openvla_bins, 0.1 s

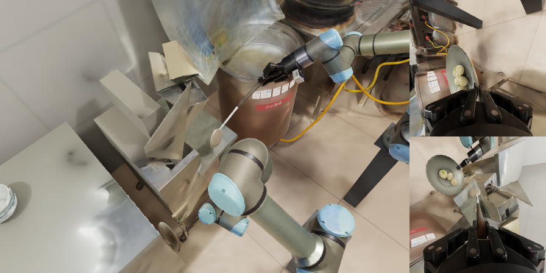R 245 -235 1189, -70 36 62, -71 -23 -67, 24. L 145 241 1384, 44 -22 87, -36 85 40, 6. Camera 1899, -12 -56 -82

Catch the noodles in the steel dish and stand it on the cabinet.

128 128 128 128 128 128 1 119 141 120 128 122 121 0
